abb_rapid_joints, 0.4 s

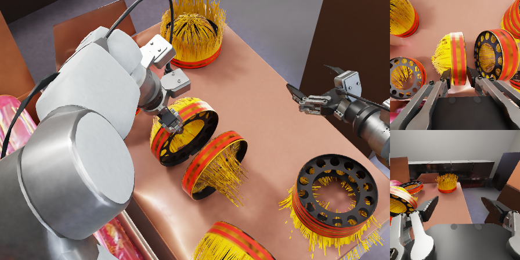R joints -65 44 21 132 54 -31 29, 540 -205 910, 95 16 -26, 16 -99 0, 100. L joints 105 73 -51 -86 -98 18 46, 543 98 885, 8 -32 -94, -96 -28 1, 32. Camera 34 260 1710, 49 -20 -85, -38 -93 0
T_ROB_R: MoveAbsJ [-65.3,44.5,21.4,131.6,53.8,-31.3,28.7], vmax, fine, tool0;
T_ROB_R: g_MoveTo 100.4;
T_ROB_L: MoveAbsJ [104.9,72.9,-51.3,-85.7,-98.4,17.7,46.2], vmax, fine, tool0;
T_ROB_L: g_MoveTo 31.9;

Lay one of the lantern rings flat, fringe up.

T_ROB_L: MoveAbsJ [103.4,68.0,-53.1,-88.9,-94.9,12.1,42.1], vmax, fine, tool0;
T_ROB_L: g_MoveTo 14.6;
